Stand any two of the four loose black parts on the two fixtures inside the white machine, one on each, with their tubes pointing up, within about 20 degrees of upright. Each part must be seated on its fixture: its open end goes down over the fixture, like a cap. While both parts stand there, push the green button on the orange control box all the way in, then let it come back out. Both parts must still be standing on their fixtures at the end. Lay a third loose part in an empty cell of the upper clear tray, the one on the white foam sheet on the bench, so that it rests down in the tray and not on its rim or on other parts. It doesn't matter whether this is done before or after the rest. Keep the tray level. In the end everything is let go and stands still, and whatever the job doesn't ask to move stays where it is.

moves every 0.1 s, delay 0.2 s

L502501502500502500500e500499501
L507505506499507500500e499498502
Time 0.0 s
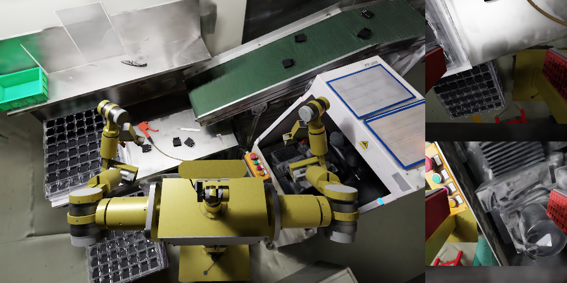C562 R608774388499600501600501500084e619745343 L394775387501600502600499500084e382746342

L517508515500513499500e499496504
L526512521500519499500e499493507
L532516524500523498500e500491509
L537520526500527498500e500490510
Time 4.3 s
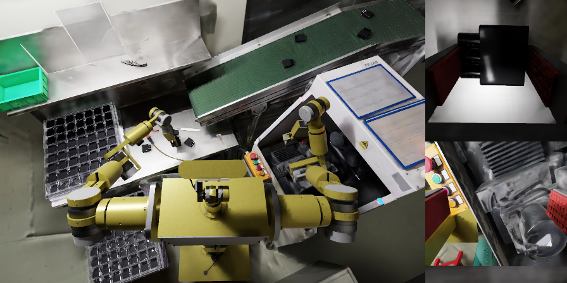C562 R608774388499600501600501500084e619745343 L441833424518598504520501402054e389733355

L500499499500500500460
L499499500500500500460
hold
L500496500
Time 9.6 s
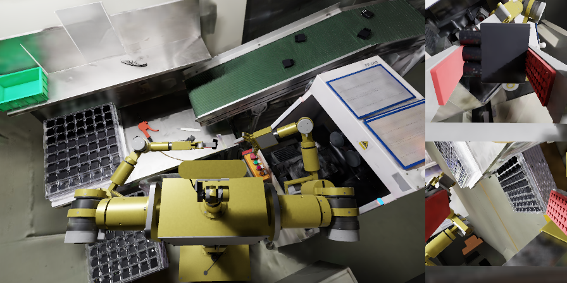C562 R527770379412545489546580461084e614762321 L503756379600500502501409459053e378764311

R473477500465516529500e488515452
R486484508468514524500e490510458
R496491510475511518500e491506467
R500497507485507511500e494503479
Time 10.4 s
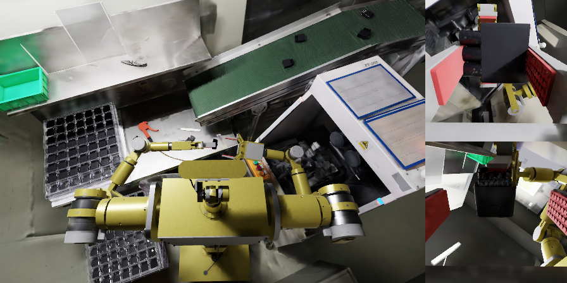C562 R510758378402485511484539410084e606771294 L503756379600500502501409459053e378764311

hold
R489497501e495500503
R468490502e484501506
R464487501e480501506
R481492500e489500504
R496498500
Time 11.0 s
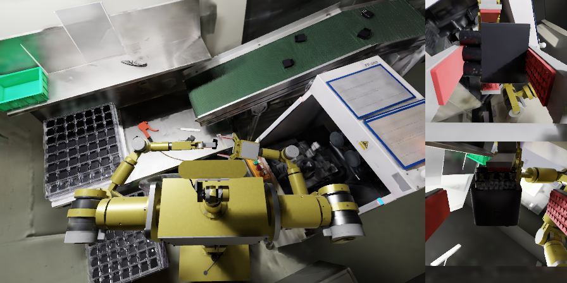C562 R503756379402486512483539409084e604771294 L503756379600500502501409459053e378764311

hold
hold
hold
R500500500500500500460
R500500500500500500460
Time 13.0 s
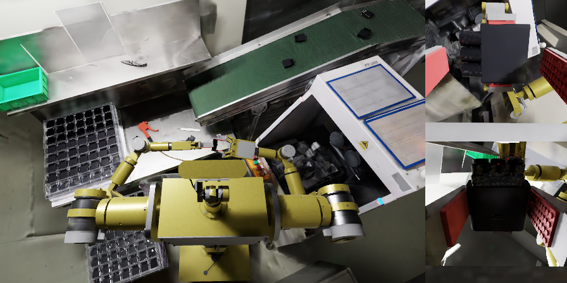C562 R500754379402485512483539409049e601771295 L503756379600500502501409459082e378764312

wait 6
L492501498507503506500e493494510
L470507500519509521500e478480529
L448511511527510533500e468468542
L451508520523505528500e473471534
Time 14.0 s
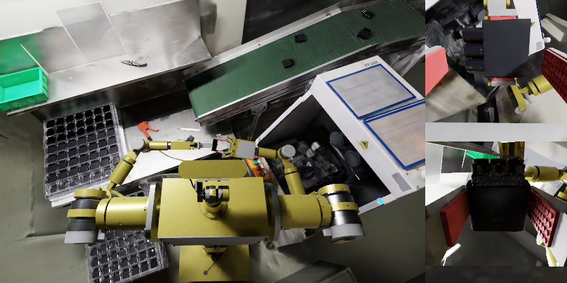C562 R500754379402485512483539409049e601771295 L500758378600509498507413452082e376762314

L476502513510501512500e487486515
L495500503
hold
hold
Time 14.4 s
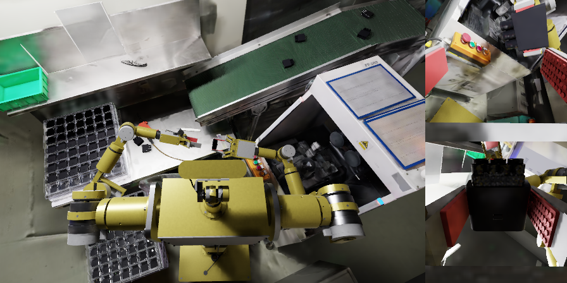C562 R500754379402485512483539409049e601771295 L485760383592539498527432431082e367754325

hold
R499500501e500500501
R498501504497501500490e500500500
R497503508494503500490e500500497
R496505511491504501490e500501495
R496507513488505502490e500501493
R496508517487507502490e500501492
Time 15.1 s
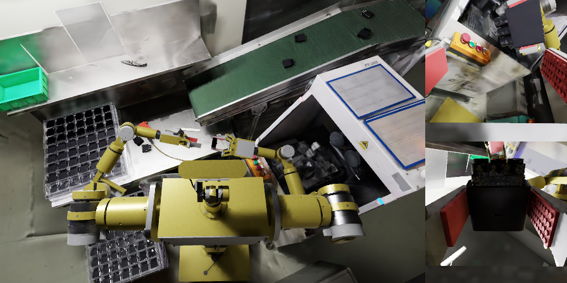C562 R499754382402485516480533408049e601771294 L485760383592539498527432432082e367754325

R496509519485508503490e500501490
R496510521483509504490e499501489
R498512522481510505490e499501487
R500512522480511506490e500501486
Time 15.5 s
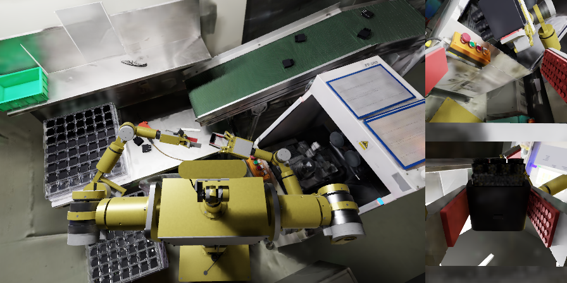C562 R497758390406486530469511406049e601772291 L485760383592539498527432432082e367754325

R503511522480512508490e500501485
R506511521480513510490e499501484
R509511520479514512490e499500483
R512510518480514513490e499500483
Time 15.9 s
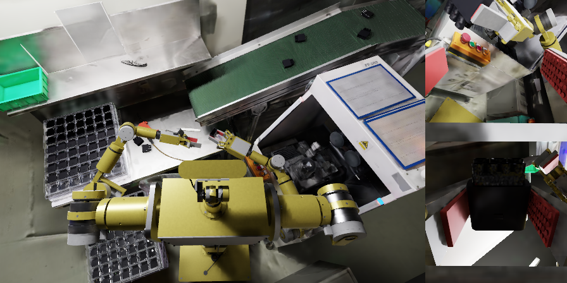C562 R499763401414488550453479414049e600772285 L485760383592539498527432432082e367754325

R516509516481515515490e498500483
R520507515482515517490e498499482
R523506511483515518490e498499483
R527504508484516520490e499498482
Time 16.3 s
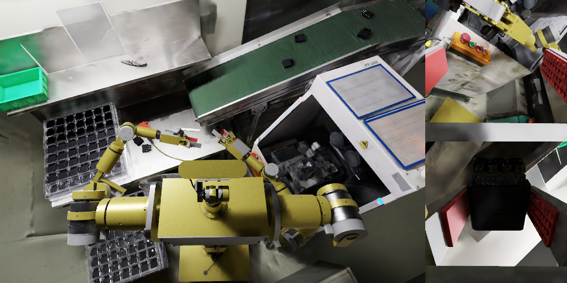C562 R506767409431490571445444438049e600772278 L485760383592539498527432432082e367754325

R529503504485516521490e498498481
R533502502486516523490e501498483
R543500501486519528490e507498485
R552498498486521532490e515499486
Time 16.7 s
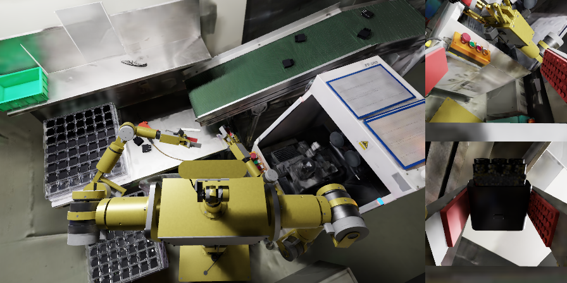C562 R515768412449491586452421463049e596771269 L485760383592539498527432432082e367754325

R562498495487524535490e525501490
R570500492488526536490e534503493
R565504487490523532490e549509503
R545503483494516524490e574520519
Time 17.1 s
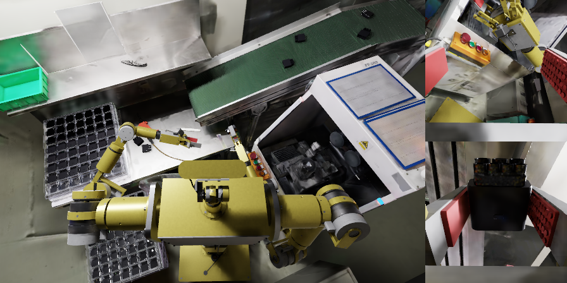C562 R530766410473488595479404482049e585766258 L485760383592539498527432432082e367754325

R536499482497514520490e589530528
R532498482498516518490e592535534
R528499482498518516490e592538539
R524500484497519515490e591542544
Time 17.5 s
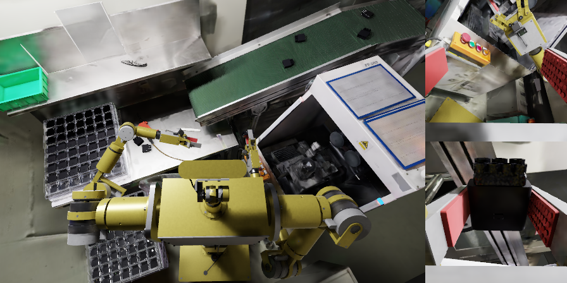C562 R550767402494490599513401491049e575758244 L485760383592539498527432432082e367754325

R520500486497520513490e590546550
R515500488497521511490e590550555
R509501492496521509490e590553560
R505500495496521507490e590556563
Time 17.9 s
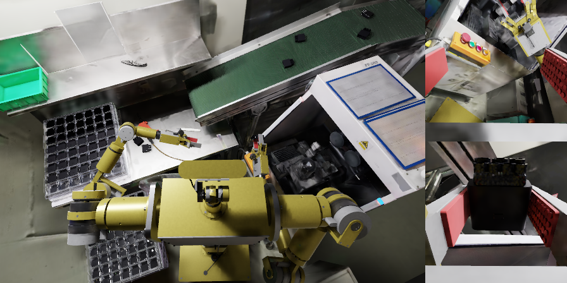C562 R560766396501490599530405490049e575754238 L485760383592539498527432432082e367754325

R502500497496520505490e590558565
R501500498497520505490e590558566
R501500498497520504490e590558566
R501500498496520504490e590558566
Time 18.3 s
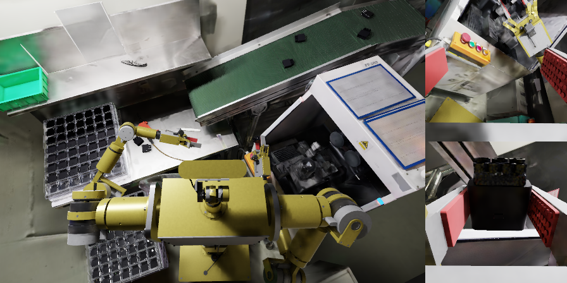C562 R562767394502490600533406490049e575752236 L485760383592539498527432432082e367753326

R501500498497520504490e590558566
R501499498497520504490e590558566
R502499498497520504490e590558566
R501499498497520504490e590558566
R501500498497520504490e590558566
R501500498497520504490e590558566
R501499498497520504490e590558566
R501499498497520504490e590558566
R501499498497520504490e590558566
R502500498497520504490e590558566
R501499498497520504490e590558566
R501500498497520504490e590558566
R502500498497520504490e590558566
R501499498497520504490e590558566
R501500498496520504490e590558566
R501499498497520504490e590558566
R501499498497520504490e590558566
R502500498497520504490e590558566
R501499498497520504490e590558566
R501500498497520504490e590558566
R501499498497520504490e590558566
R502499498497520504490e590558566
R500500500500500500490 L501506502500500502500e502499503
L503524509498500507500e508497511
L505546516496500515500e516493522
L504562522496500522500e523489530
L499571526498499527500e529484535
L489573531500499531500e532480537
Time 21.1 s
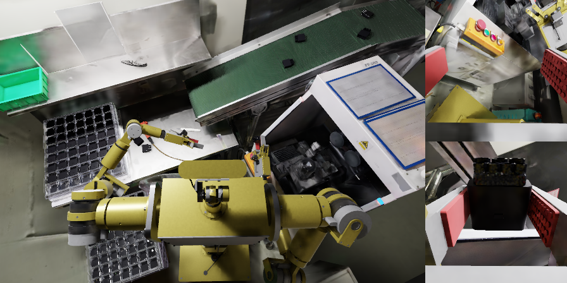C562 R562767394502490600533406490049e575752236 L486775388585553496538434435082e372751331

L476568537503498535500e535474538
L465553544506497535500e535471536
L458535547509497533500e533471531
L458518547511497529500e529473524
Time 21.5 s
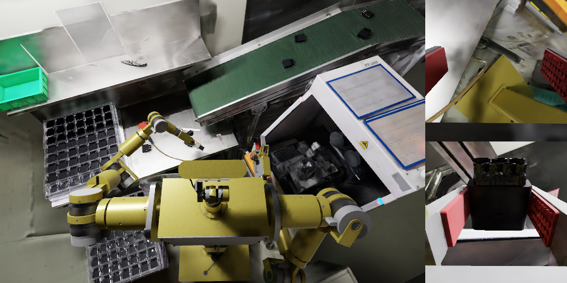C562 R562767394502490600533406490049e575752236 L478806402550587499567461437082e385743346

L465505540510498523500e523478518
L479498525506498513500e514485511
L493498510502499505500e505494504
L499500502
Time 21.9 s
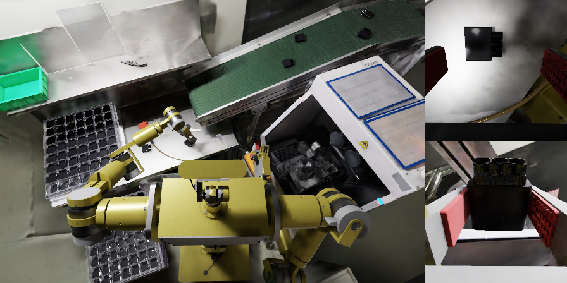C562 R562767394502490600533406490049e575752236 L462813419514598513578497438082e395733355

hold
hold
hold
R498500500e500500500
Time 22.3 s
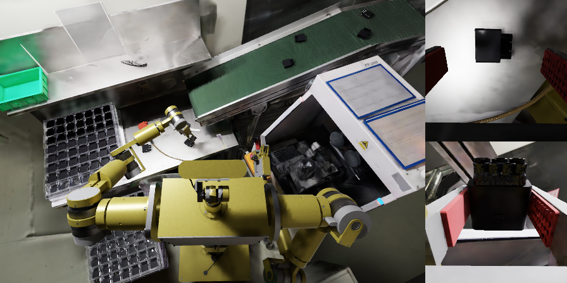C562 R562767394502490600533406490049e575752236 L461813421511598514579500438082e397732356

R493500501500498500490e500501501
R486500501500496500490e501501501
R480501501500495499490e501502502
R473501501499494499490e502503503
R468501501499492499490e502503503
R464502501499491498490e503504504
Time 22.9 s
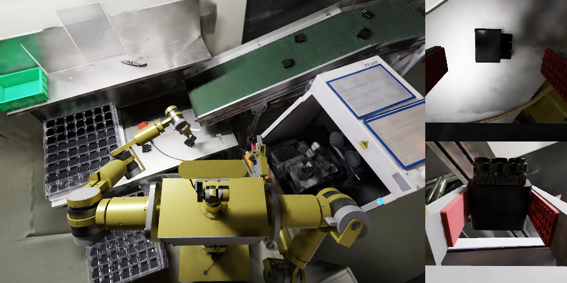C562 R556767395496491600534406493049e575753236 L461813421511598514579500438082e397732356

R463504500499491497490e503505505
R461505498499490497490e503505505
R461506498498490496490e503505505
R461508497498491496490e503505506
